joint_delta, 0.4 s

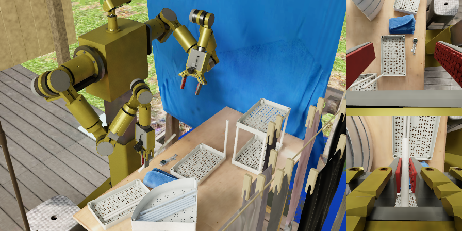R joints -62 102 -129 117 19 -147 -17, 365 -263 236, -4 -1 -100, -96 29 4, 10. L joints -145 -99 128 -116 -65 127 3, 359 104 417, -3 -42 -91, -100 7 -1, 80. Camera 1217 -1297 1401, -46 68 -56, 83 56 0

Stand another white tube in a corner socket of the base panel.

R530518526496519504502490 L504501503495501500498503
